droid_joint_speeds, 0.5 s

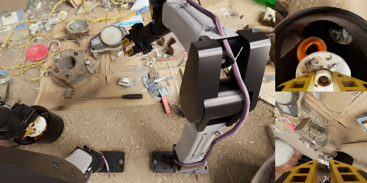R joints 11 112 94 -58 -46 66, 388 43 159, 4 73 -68, -75 -43 -51, 15. L joints 60 76 57 -64 -1 -6, 114 354 111, 4 11 -99, 91 -40 -1, 21. Camera 38 -9 573, 39 2 -92, 1 -100 -2

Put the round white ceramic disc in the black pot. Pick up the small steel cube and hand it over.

[0.10, -0.05, -0.04, 0.15, 0.02, 0.19, 0.91, -0.01, 0.05, -0.19, 0.25, -0.01, -0.01, 0.84]
